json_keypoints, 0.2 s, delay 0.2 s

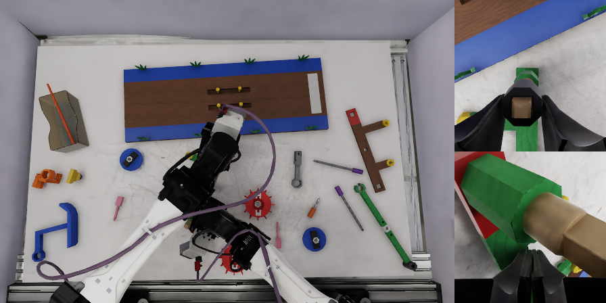R 286 68 28, 23 65 -72, 38 62 68, 2. L 428 4 111, 65 -24 -72, -35 -94 -1, 26. Camera 310 -6 841, 13 -1 -99, 0 -100 1
{"right": {"points": [258.2, -9.9, 115.1, 281.7, 61.2, 20.7, 290.1, 74.8, 35.5]}, "left": {"points": [349.8, 32.0, 198.2, 419.5, -17.7, 111.0, 435.7, 25.4, 111.6]}}

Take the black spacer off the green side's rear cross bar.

{"right": {"points": [257.5, -10.9, 112.3, 280.6, 58.9, 16.8, 289.1, 72.9, 31.6]}, "left": {"points": [348.2, 32.5, 204.8, 419.8, -17.0, 119.2, 435.1, 24.7, 119.5]}}
